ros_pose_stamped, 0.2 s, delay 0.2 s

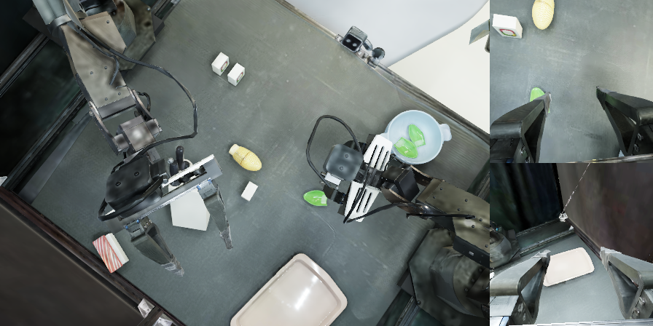R 231 14 314, 41 89 -21, 90 -43 -9, 62. L -14 115 95, 1 -55 -83, -96 -23 14, 60. Camera 159 27 763, -12 -8 -99, -58 81 0
right_pose: {position: {x: 0.2315, y: 0.0139, z: 0.3140}, orientation: {x: -0.672, y: -0.390, z: -0.515, w: 0.362}}
right_gripper: {position: 0.0616}
left_pose: {position: {x: -0.0141, y: 0.1153, z: 0.0953}, orientation: {x: 0.763, y: -0.578, z: 0.178, w: 0.228}}
left_gripper: {position: 0.0598}

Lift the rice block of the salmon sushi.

right_pose: {position: {x: 0.2832, y: -0.0094, z: 0.3444}, orientation: {x: -0.675, y: -0.387, z: -0.554, w: 0.296}}
left_pose: {position: {x: 0.0021, y: 0.1290, z: 0.1058}, orientation: {x: 0.793, y: -0.561, z: 0.165, w: 0.172}}
left_gripper: {position: 0.0570}
